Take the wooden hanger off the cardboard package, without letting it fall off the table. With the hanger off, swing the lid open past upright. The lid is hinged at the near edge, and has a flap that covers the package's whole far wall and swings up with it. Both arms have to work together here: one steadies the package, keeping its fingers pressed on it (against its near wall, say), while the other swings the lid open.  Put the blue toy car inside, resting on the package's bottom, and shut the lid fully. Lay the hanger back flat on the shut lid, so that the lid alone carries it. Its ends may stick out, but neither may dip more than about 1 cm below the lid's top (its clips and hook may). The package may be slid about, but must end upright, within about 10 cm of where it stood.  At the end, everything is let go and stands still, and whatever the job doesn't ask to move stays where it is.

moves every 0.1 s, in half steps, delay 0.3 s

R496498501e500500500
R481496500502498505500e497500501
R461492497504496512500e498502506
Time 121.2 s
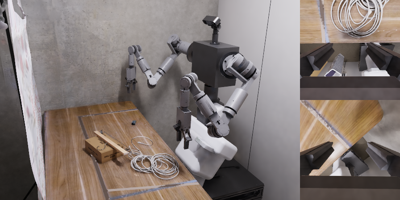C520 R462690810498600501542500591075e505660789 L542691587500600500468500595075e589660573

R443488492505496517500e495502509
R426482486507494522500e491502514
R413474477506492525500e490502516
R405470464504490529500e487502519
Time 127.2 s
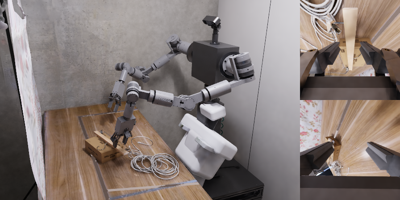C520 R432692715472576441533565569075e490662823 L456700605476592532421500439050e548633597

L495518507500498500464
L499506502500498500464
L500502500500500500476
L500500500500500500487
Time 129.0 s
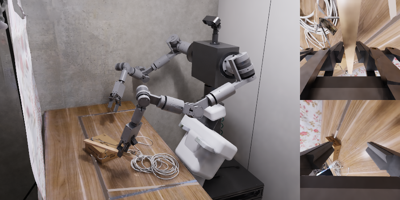C520 R432692715472576441533565569075e490662823 L463698575466592521447500415027e559640584

L523548423498478499490
L512570453498486499490
L507576481500494500490
L503570497
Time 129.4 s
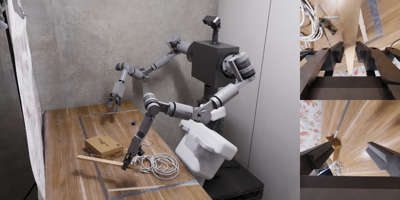C520 R432692715472576441533565569075e490662823 L469702552461591512469499405027e566643577

L500556500
L500540500
L502522501500500500519
L500506500500500500519
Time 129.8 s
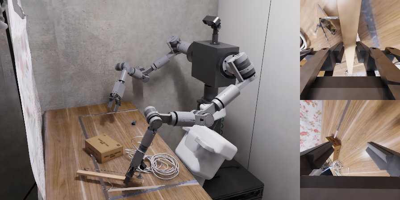C520 R432692715472576441533565569075e490662823 L471717547461592510473499404027e569647576

L500502500500500500516
hold
hold
hold
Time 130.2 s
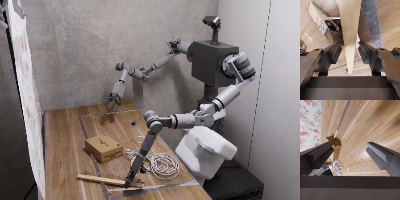C520 R432692715472576441533565569075e490662823 L471721547461592510473499404043e569648577

hold
hold
R522512457495498502487 L511470498
R544522414488498504487 L524440494
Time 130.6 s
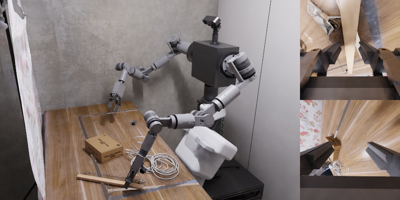C520 R432692715472576441533565569075e490662823 L471721547461592510473499404045e569648577

R555528392485496505478 L525424502495510502500
R557530389485496507488 L523412508488520504500
R557530387483496507481 L489442536475540510505
R557530387483496507488 L458474559463558514505
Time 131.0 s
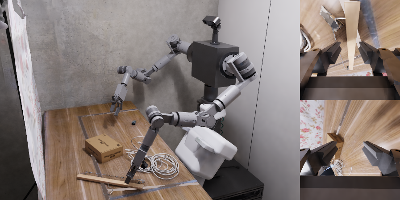C520 R438695703471571436530570565058e495665818 L473713548460591510471498404045e571649576

R557530387483496507480 L445492570460562516508
R559530387483496507488 L442498568460562516505
R559530389485496507480 L441500570460562516507
R557528387485496507489 L438498571462562516505
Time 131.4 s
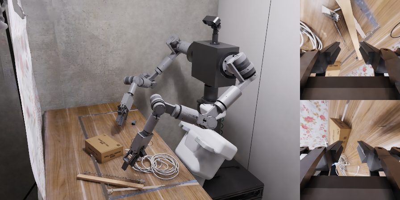C520 R449701678469561427524579556033e506671808 L469701556455589505442475422049e573651577

R556524391483496505482 L441498570462562516507
R554522396483496505490 L441498570460562517505
R529512442492498504500 L439498570460562517507
R507500486 L438498571460562516506
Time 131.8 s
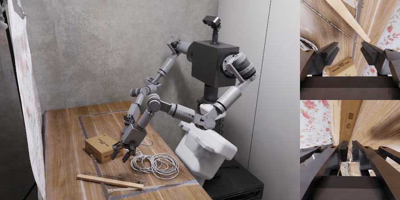C520 R461708655468550419519587546006e516672796 L456701571446584502420449470055e572654581

L440498572462562516508
L438496571462562516506
L439496570462562516507
Re487498506 L438494571462562518505
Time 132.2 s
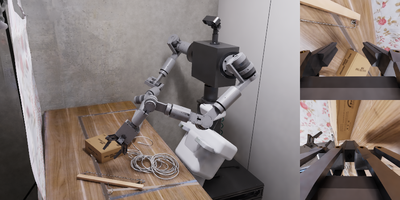C520 R467712644469546417517589543000e519671789 L442700587437577506427438529062e570653585

Re487498506 L442496566464558517507
L446496563467554514505
L468494535482528508500
L492494510
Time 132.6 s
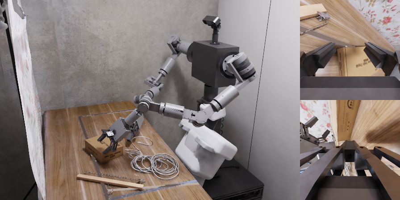C520 R466712644469546417517589543000e518671790 L429700602432572515461448576069e564649588

hold
hold
hold
hold
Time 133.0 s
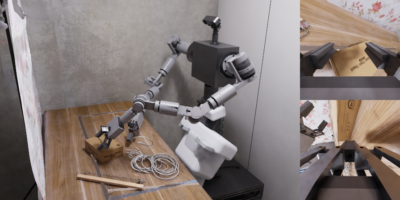C520 R466711644469546417517589543000e518670790 L424699610432570520479455587072e559645592

L482520504501498498500
L464540506
L457540512503498499500
L455538514
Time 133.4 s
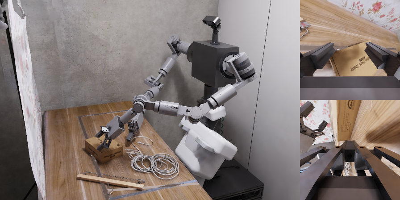C520 R466711644469546417517589543000e518670790 L423701609432571519478455587072e558644593

L479522518
L504502525
L515506516504496495500
L517508510508494490500
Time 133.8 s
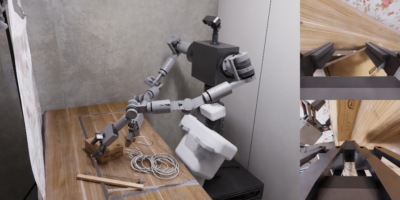C520 R466711644469546417517589543000e518670790 L415709610433572519476455586072e550638602

R488500487 L516502514508492488500
R475500476498498499500e464472481 L517500517511488487500
R476498477e464472483 L519502517513488488500
R481500483 L519502517513488488500
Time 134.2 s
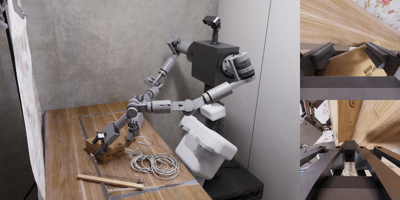C520 R466711644469546417517589543000e517670789 L418711614436574520471452583072e550639603

R486500486 L516500514510490491500
R491498488 L512500513507492492500
R496498494 L506500506504496495500
hold
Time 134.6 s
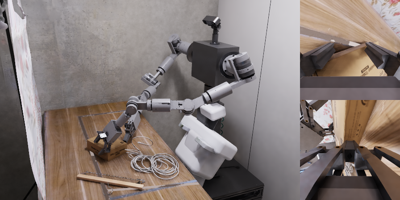C520 R461711640469545416517589542000e512665786 L422711617441578521459448575072e550639603

L501502504
L501502504
hold
hold
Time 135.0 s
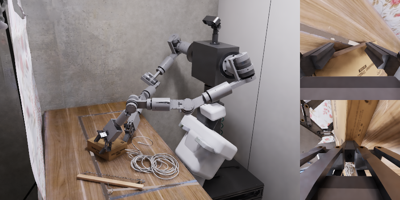C520 R461711638470545416517589542000e511664784 L423710617442579520456449574072e550638603

hold
L501500504
L499498502
L499498502504496501500
L501490503
R500502500 L503486503
L502482505503500497500
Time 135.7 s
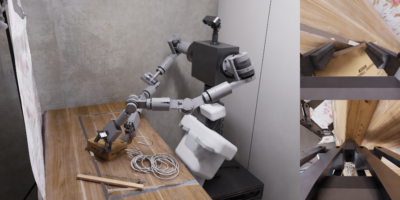C520 R461711638470545416517589542000e511664784 L423710617441579520456448573072e549638603

L502478505e494488498
L506468508505498498500
L507464509505498498500
L507454509508500501500
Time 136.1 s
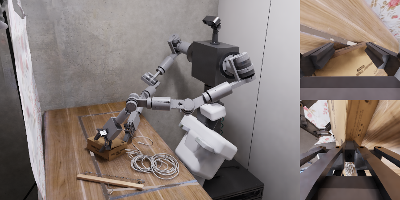C520 R461711638470545416517589542000e511664784 L423707617442578521456448573072e550638602

L511446510512500502500
R498500499 L515440512515502505500
R497500497 L519436513519504511500
L527434518524504515500
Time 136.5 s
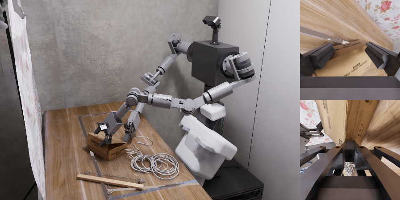C520 R461711638470545416517589542000e511663784 L424697618441577524457445571073e551638598

L536432524526504516500
R497500497 L542436530525504513500
R497500497 L547440534525504513500
R497498497 L549452541521502507500
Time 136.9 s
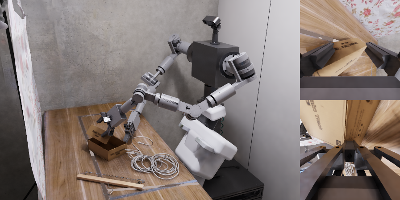C520 R461711638470545416517589542000e511663783 L428681622434566537466430563073e558643590

R495498496 L552464546514502503500
R495500496 L551474548509502499500
R495500496 L550484550506500494500
R496498494 L545492546505500493500
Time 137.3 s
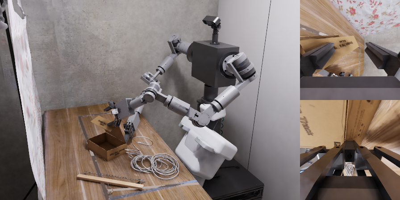C520 R460711637470545416517589542000e511662783 L437666630430552549475418551073e567652585

R498498495 L540498542
R499500497 L533502537503500497500
R499502497 L529506532
R498502499 L522506523
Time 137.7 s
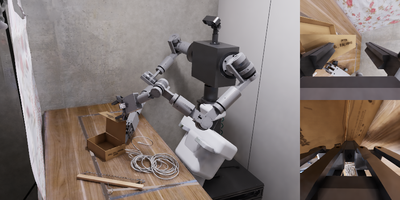C520 R459711636470545416517589542000e510661781 L447662641432551552473416547073e571656586

R498500499 L515506516501500496500
L508504507
Re510504497 L504504501
Re510504497 L502504501e501506509
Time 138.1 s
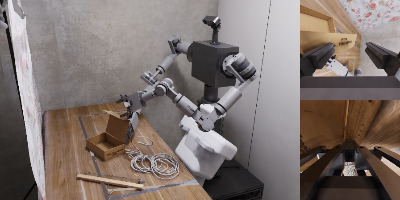C520 R458711636469545416517589542000e510661781 L452662647432551553472416546073e573659588

Le499506508
hold
hold
hold
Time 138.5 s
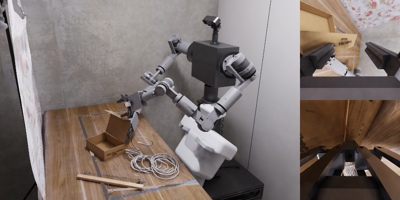C520 R458711636469545416517589542000e511661781 L453662648433551553471416545073e573660589

hold
hold
hold
R511500529 L502474501
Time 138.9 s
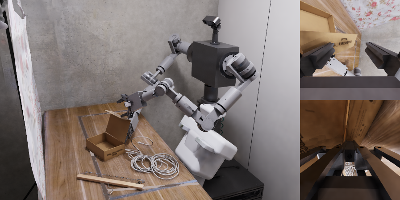C520 R458711636469545416516589542000e511661781 L453662648433551553471416545073e573660589

R521500561 L502444501
R513504594503504497514 L509442512480514508500
R504502614505510491506 L517450523461526514500
R482500623508516484508 L522468529455528514496
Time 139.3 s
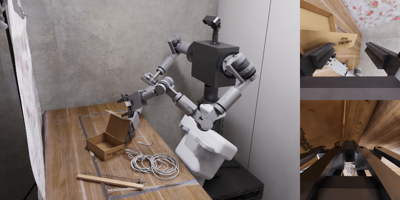C520 R461711640470545416517589542000e512665785 L454660648434553553470416545073e571658589

R468496625510520478500 L523482530452530515500
R460490624511522476508 L523490531452530517494
R463492623511522476507 L523492531453530517500
R473492624512526472512 L523494530452532515500
